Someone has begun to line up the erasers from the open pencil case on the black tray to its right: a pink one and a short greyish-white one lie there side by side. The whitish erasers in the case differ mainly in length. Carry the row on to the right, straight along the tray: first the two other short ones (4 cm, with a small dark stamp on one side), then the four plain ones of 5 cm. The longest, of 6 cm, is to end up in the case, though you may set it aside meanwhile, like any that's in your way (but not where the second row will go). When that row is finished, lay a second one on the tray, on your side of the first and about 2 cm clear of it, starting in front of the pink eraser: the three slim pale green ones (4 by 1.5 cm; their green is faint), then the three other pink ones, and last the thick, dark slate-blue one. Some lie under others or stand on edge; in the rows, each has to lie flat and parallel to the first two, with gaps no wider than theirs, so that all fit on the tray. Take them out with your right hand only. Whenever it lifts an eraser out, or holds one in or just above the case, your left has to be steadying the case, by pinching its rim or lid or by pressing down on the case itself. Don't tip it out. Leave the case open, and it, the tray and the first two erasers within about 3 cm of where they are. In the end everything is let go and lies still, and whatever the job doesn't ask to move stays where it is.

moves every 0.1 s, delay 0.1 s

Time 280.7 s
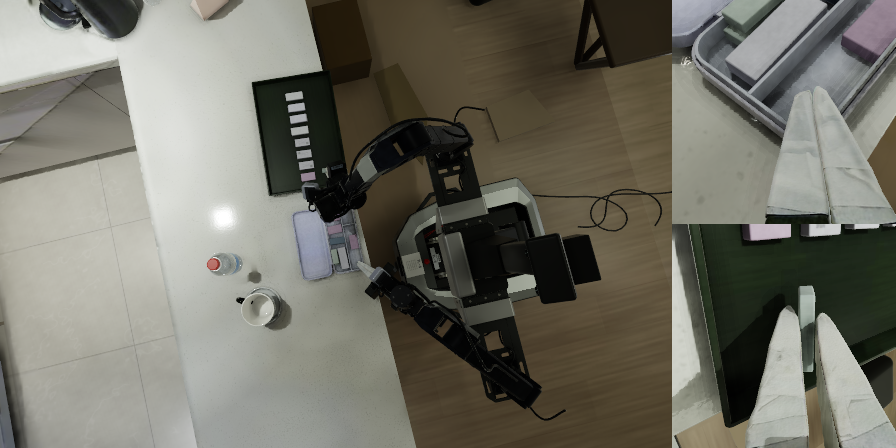C585 R498801318465578552488442580007 L521806248429541557563500578000

L504508498
L504508498
R501505499501501500494 L504508498
R501510498 L504508498
R501512499 L504508498
R501509499501500500494 L504508498
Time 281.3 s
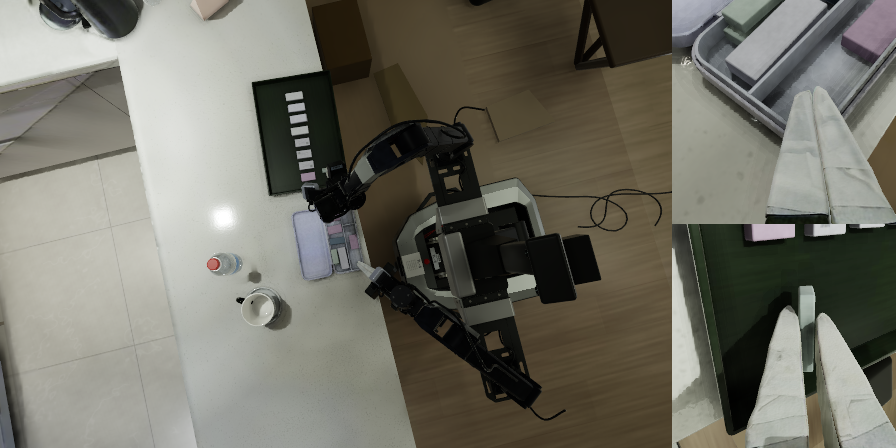C585 R498804318466578553488441580007 L521806248429541557563500578000

R501506499 L504508498
R500505499 L504508498
R500503499500500500514 L504508498
R500501500500500500508 L504508498
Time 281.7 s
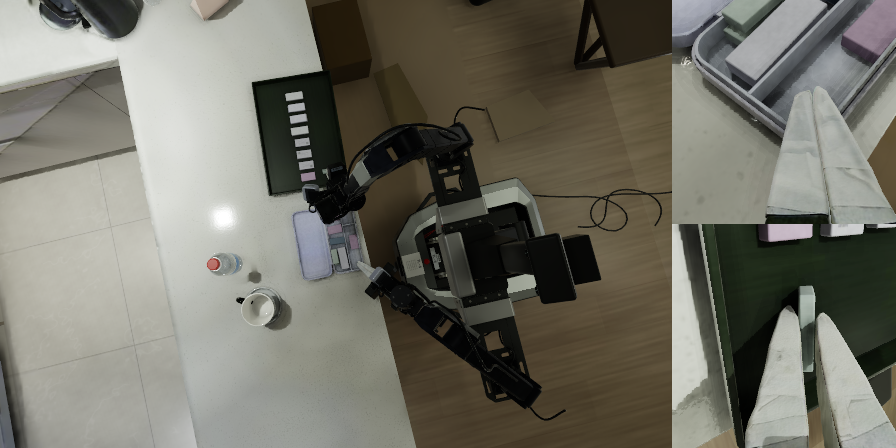C585 R498806318466578553487440579008 L521806248429541557563500578000

L504508498
L504508498
L504508498
L504508498
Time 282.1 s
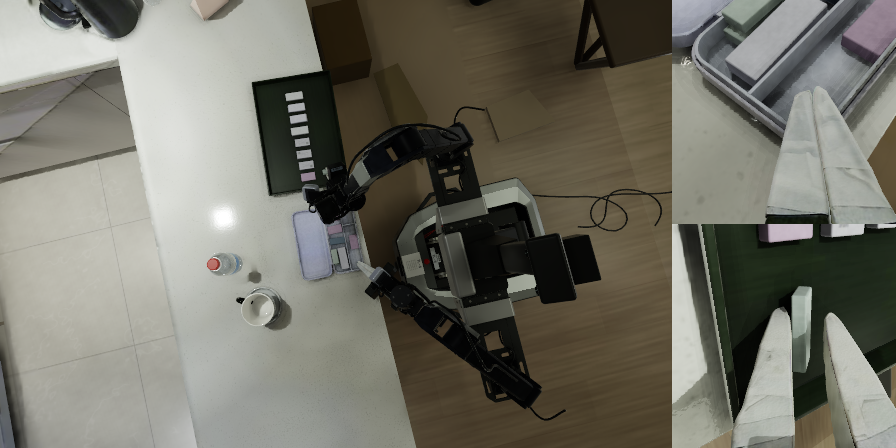C585 R498806318466578553488440579015 L521806248429541557563500578000

R501496491 L504508498
R501492484 L504508498
R498483479498499500500 L504508498
R496476480495500499500 L504508498
R498481473491500498536 L504508498
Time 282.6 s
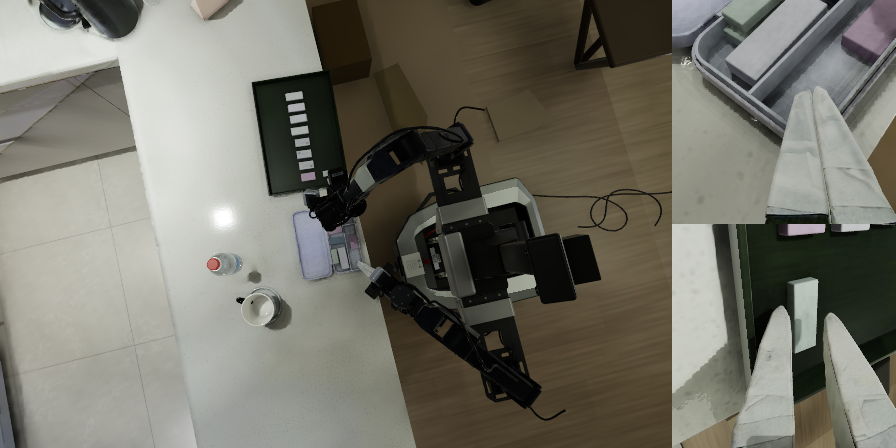C585 R499802313468578553487441579015 L521806248429541557563500578000

R499487463488500498536 L504508498
R502492459489499498522 L504508498
R504496459489499497505 L504508498
R505499459489499496500 L504508498
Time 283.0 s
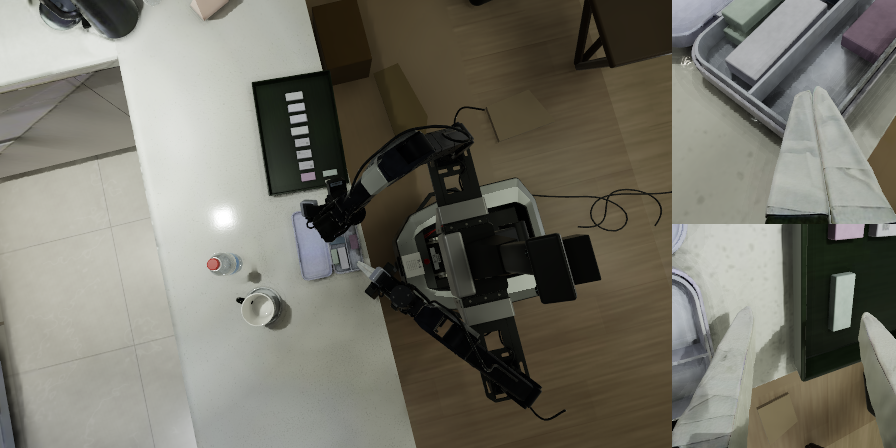C585 R499797300470586541486453587049 L521806248429541557563500578000

R504500459489500497500 L504508498
R502500473492500498500 L504508498
R503500473492499498500 L504508498
R505501468490500497500 L504508498
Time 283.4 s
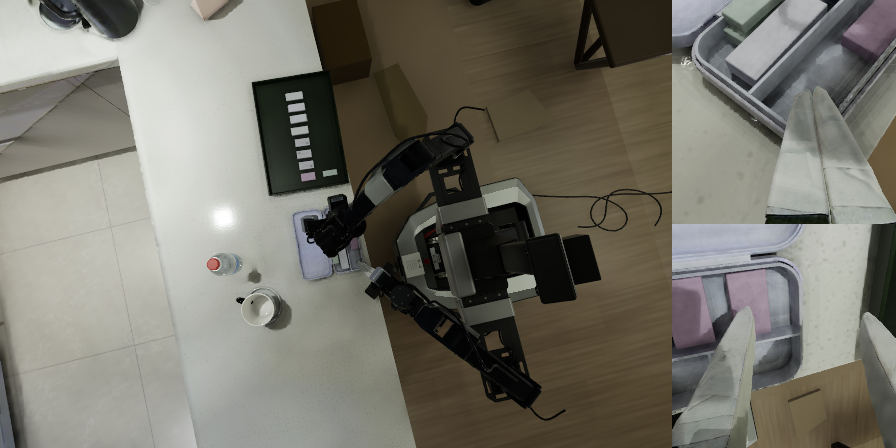C585 R500797287473591530484465592050 L521806248429541557563500578000

R505501460489500496500 L504508498
R504500472493499497500 L504508498
R502501473493499498500 L504508498
R504502467490500497500 L504508498
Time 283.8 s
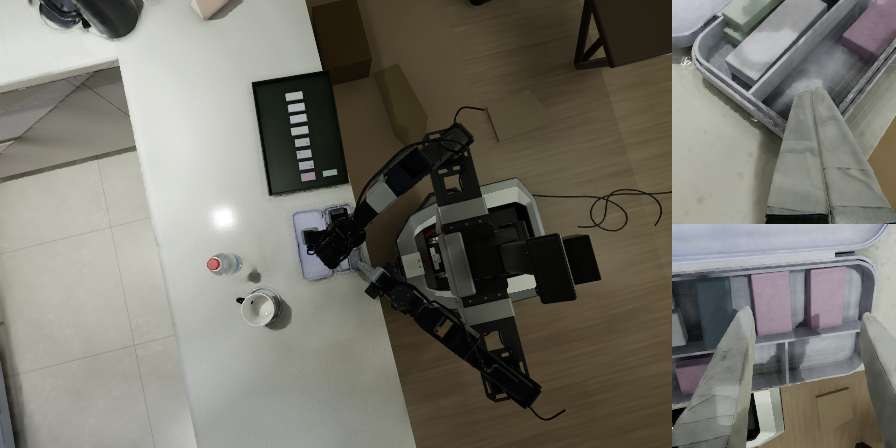C585 R502797276476595519482477596050 L521806248429541557563500578000

R503503464489500497500 L504508498
R502501473493500498500 L504508498
R501502479494500498500 L504508498
R502504480494500498500 L504508498
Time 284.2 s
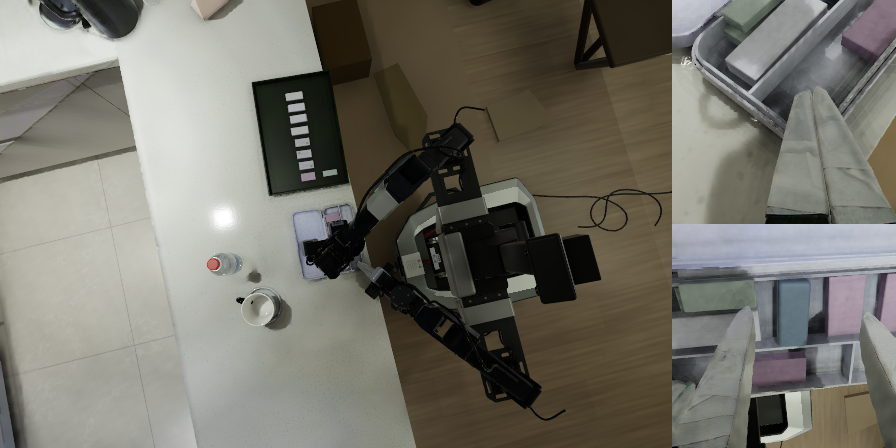C585 R502798265479597508482488598050 L521806248429541557563500578000

R502505481494500498500 L504508498
R503504482495500498500 L504508498
R502503486496500499500 L504508498
R501501491 L504508498
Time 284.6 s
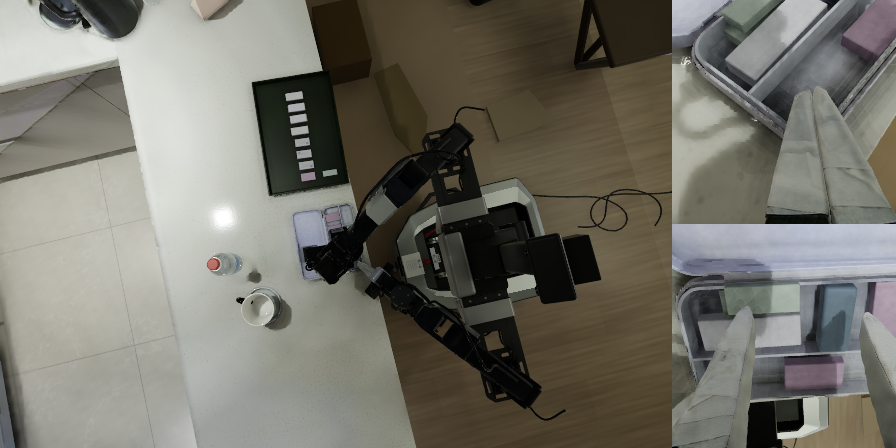C585 R503800259481598502482494598050 L521806248429541557563500578000

R501502493497500499500 L504508498
R501504492497500499500 L504508498
R502505492497500499500 L504508498
R503506492497500498500 L504508498
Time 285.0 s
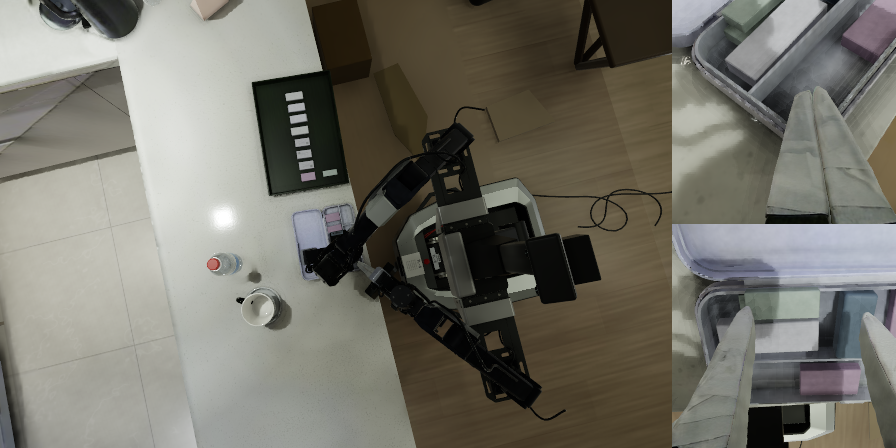C585 R503801256481598499481497598050 L521806248429541557563500578000

R503505492497500498500 L504508498
R502504494 L504508498
R501502496 L504508498
R501500497 L504508498
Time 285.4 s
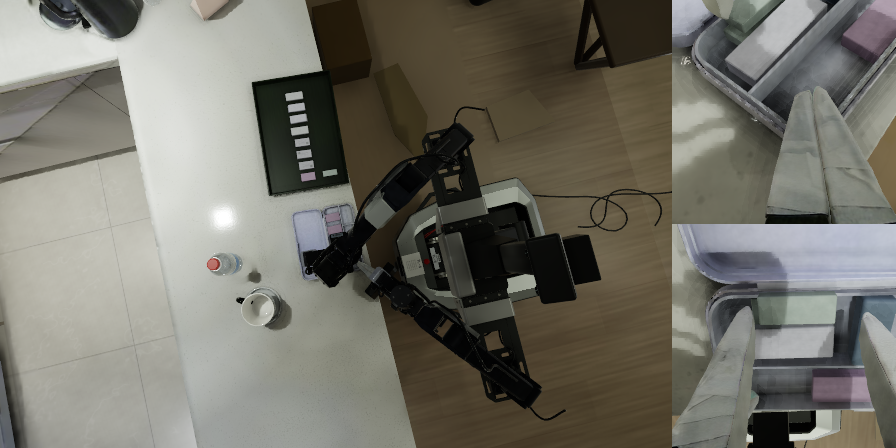C585 R503802255482598498481499598050 L521806248429541557563500578000

R501499497 L504508498
R501499497 L504508498
R502500498 L504508498
R502500498 L504508498
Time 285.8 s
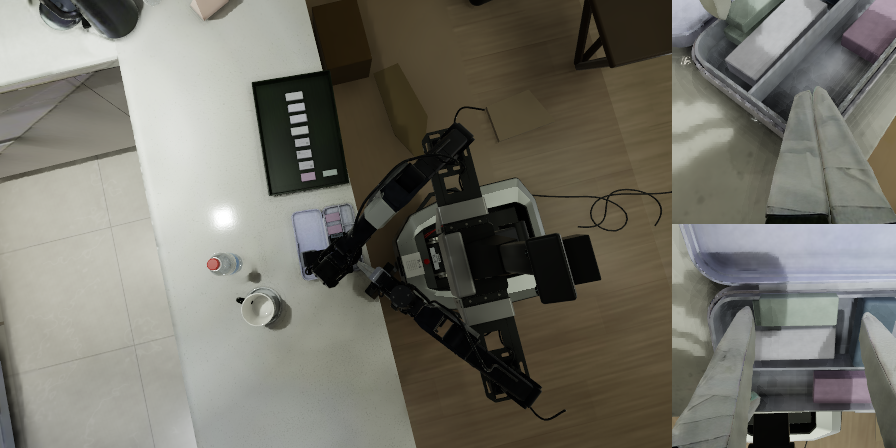C585 R503802255482598497481499598050 L521806248429541557563500578000

R502500498 L504508498
R502500498 L504508498
R502500498 L504508498
L504508498
R501500498 L504508498
R501500498 L504508498
L504508498
L504508498
R501506499 L504508498
R501511499 L504508498
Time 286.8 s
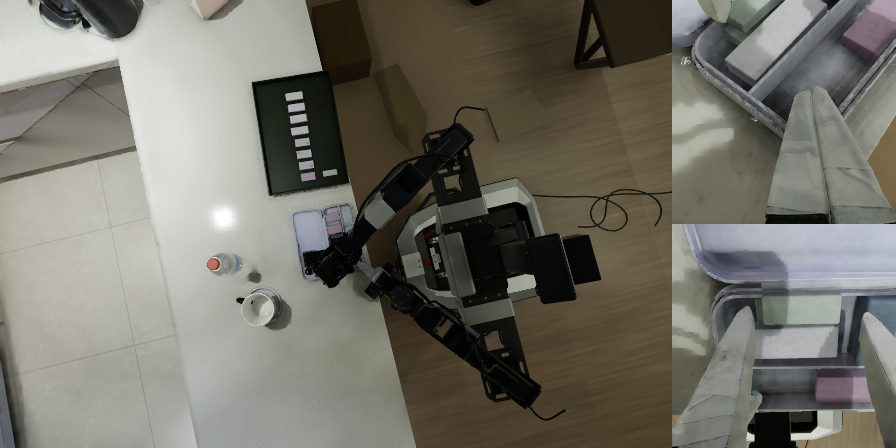C585 R503802254482598497481500598050 L521806248429541557563500578000

R502512499 L504508498
R502511500 L504508498
R501505500500500500484 L504508498
R501502500500500500484 L504508498
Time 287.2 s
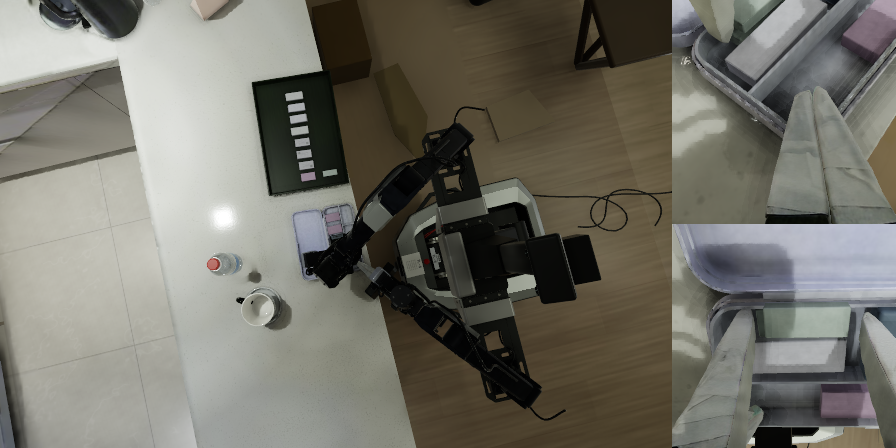C585 R503806254483598496481500598046 L521806248429541557563500578000

R501501500500500500491 L504508498
R501501500500500500494 L504508498
R501500500500500500494 L504508498
R501500500500500500494 L504508498
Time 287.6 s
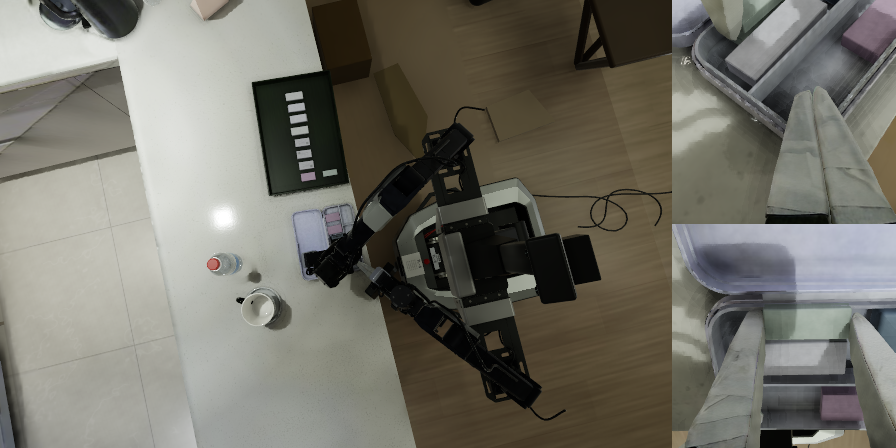C585 R503806254482598496482500598040 L521806248429541557563500578000

R499490499500501500504 L504508498
R497479499 L504508498
R496477509500508500500 L504508498
R494478518499516501500 L504508498
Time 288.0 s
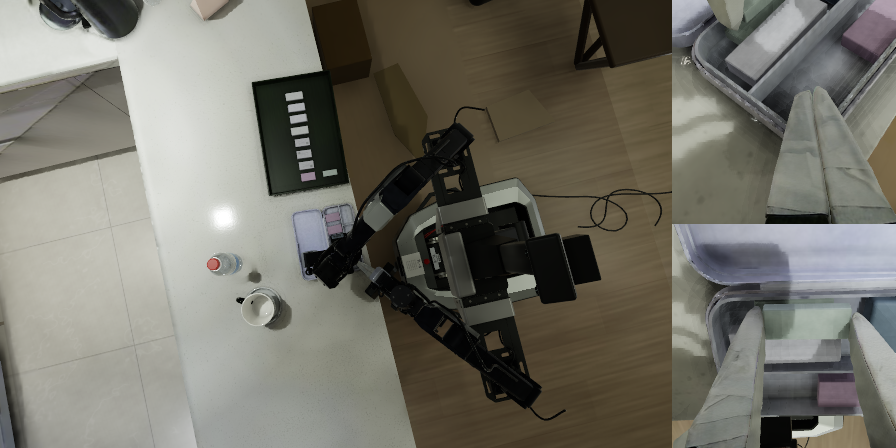C585 R504803254484599498484500599040 L521806248429541557563500578000

R496486529500519501500 L504508498
R497493536501519500500 L504508498
R498497538502519500500 L504508498
R498498538502519501500 L504508498
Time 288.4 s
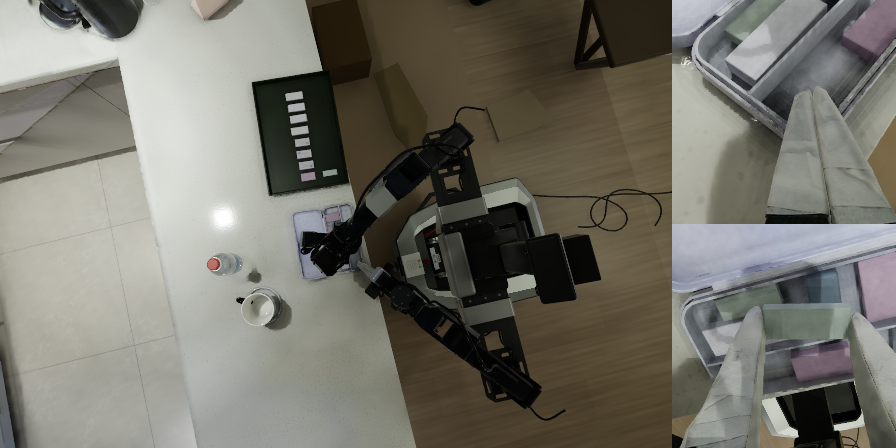C585 R503798264484599500510502600040 L521806248429541557563500578000

R497499536501519501500 L504508498
R496499536501519500500 L504508498
R495500535502519500500 L504508498
R495499535502519501500 L504508498
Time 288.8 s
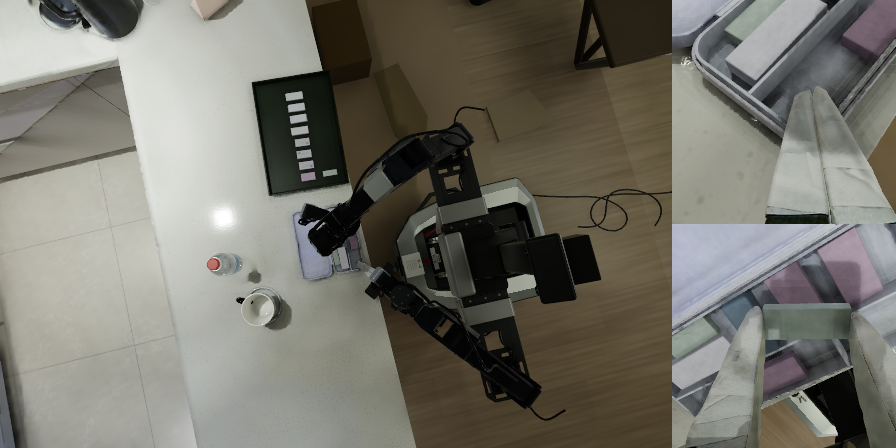C585 R502798277485599505536501593040 L521806248429541557563500578000

R496499534501519501500 L504508498
R496499535501520501500 L504508498
R496499536502520501500 L504508498
R496499536502519500500 L504508498
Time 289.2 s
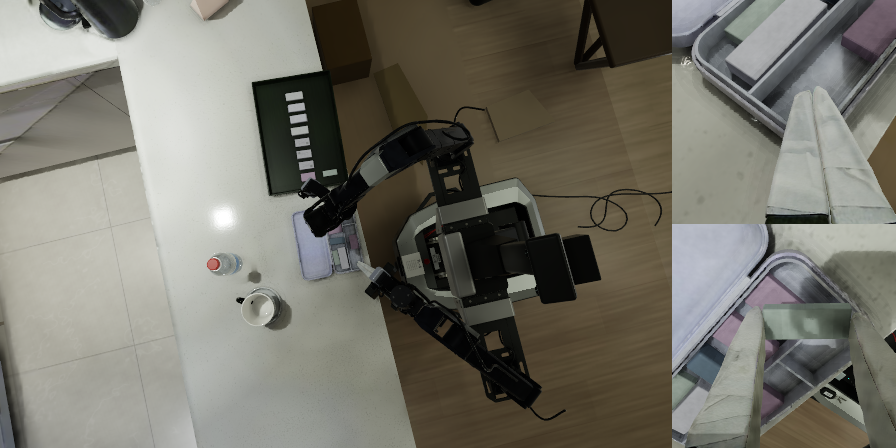C585 R501798289487599509561501580040 L521806248429541557563500578000

R496500535501519500500 L504508498
R496500535501519501500 L504508498
R497500535501519500500 L504508498
R497500534501519500500 L504508498
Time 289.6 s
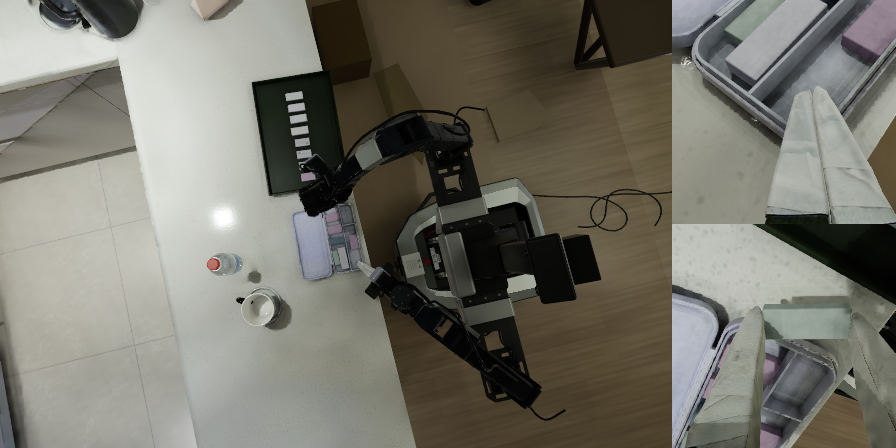C585 R500798302490599512580501560040 L521806248429541557563500578000

R496502534501520500500 L504508498
R498503532501518500500 L504508498
R499503522501511500500 L504508498
R499504518501509500500 L504508498
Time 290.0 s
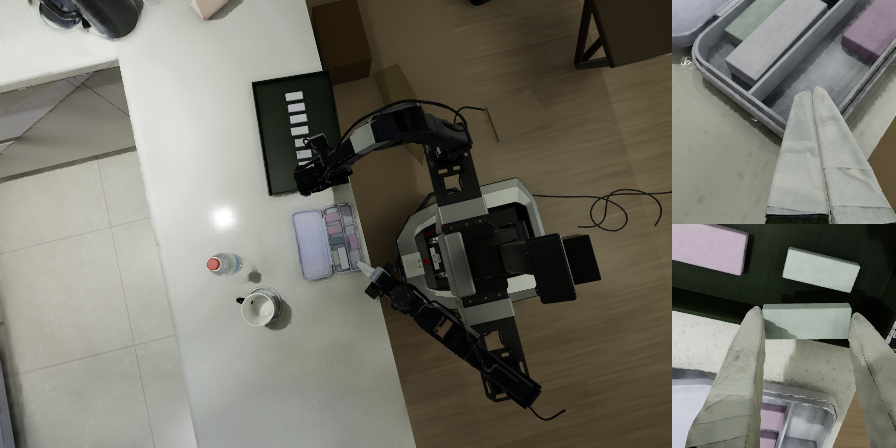C585 R499799313493599515592500539040 L521806248429541557563500578000

R498504516501510500500 L504508498
R499505517501510500500 L504508498
R499504515501508500500 L504508498
R500503510501505500500 L504508498
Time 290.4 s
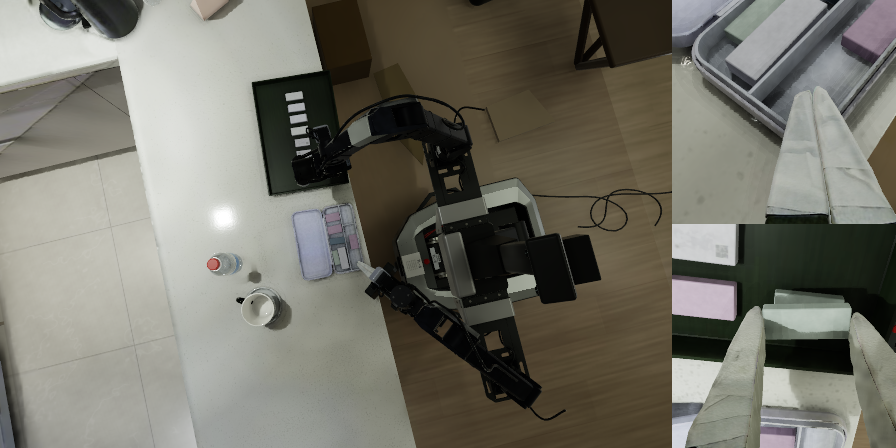C585 R499800319495599515596501527040 L521806248429541557563500578000

R499504508501504500500 L504508498
R499505508501505500500 L504508498
R500506508501505500500 L504508498
R500506508501505500500 L504508498
